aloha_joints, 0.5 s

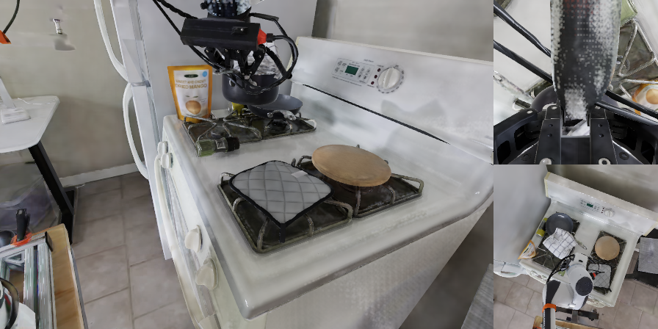R joints 13 -11 -4 -132 21 143 -44, 565 129 208, 35 30 -89, -62 78 1, 24. Camera 225 -367 343, 51 68 -52, 81 -58 4
[0.228, -0.198, -0.061, -2.298, 0.362, 2.494, -0.759, 0.27]

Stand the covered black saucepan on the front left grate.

[0.297, -0.203, 0.011, -2.418, 0.389, 2.634, -0.724, 0.00]
